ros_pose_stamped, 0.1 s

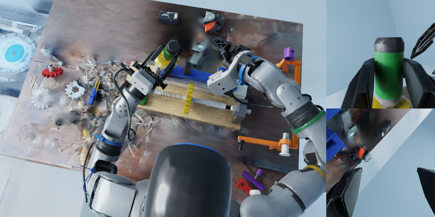R 392 -30 190, 62 53 -58, 15 65 75, 65. L 339 89 232, 76 -51 41, -44 -86 -25, 31. Camera -1 41 859, 31 6 -95, 19 -98 0
right_pose: {position: {x: 0.3924, y: -0.0296, z: 0.1903}, orientation: {x: 0.199, y: 0.867, z: 0.368, w: 0.270}}
right_gripper: {position: 0.0645}
left_pose: {position: {x: 0.3392, y: 0.0892, z: 0.2322}, orientation: {x: 0.492, y: -0.229, z: 0.830, w: 0.131}}
left_gripper: {position: 0.0305}

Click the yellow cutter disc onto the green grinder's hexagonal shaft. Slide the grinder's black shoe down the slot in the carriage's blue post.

right_pose: {position: {x: 0.3878, y: -0.0642, z: 0.1755}, orientation: {x: 0.134, y: 0.905, z: 0.290, w: 0.281}}
right_gripper: {position: 0.0641}
left_pose: {position: {x: 0.3317, y: 0.0567, z: 0.2229}, orientation: {x: 0.480, y: -0.283, z: 0.829, w: 0.043}}
left_gripper: {position: 0.0157}
